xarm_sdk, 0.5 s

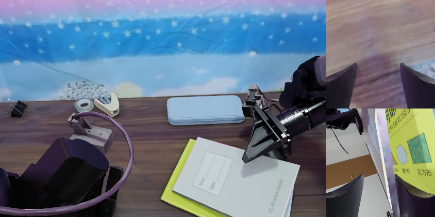R 246 -140 71, -24 89 -38, 12 -36 -92, 46. L 173 160 53, 70 -21 -68, -29 -96 0, 66. Camera -110 38 532, 75 -1 -66, -2 -100 0
right.set_servo_cartesian([246.2, -139.8, 71.4, -112.4, -1.1, 15.4])
right.set_gripper_position(453)
left.set_servo_cartesian([172.6, 159.8, 52.7, -180.0, -46.9, -17.0])
left.set_gripper_position(645)

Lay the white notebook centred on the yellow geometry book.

right.set_servo_cartesian([245.6, -139.7, 56.0, -112.1, 0.5, 15.1])
right.set_gripper_position(684)
left.set_servo_cartesian([172.9, 159.9, 52.6, -180.0, -46.9, -17.0])
left.set_gripper_position(649)
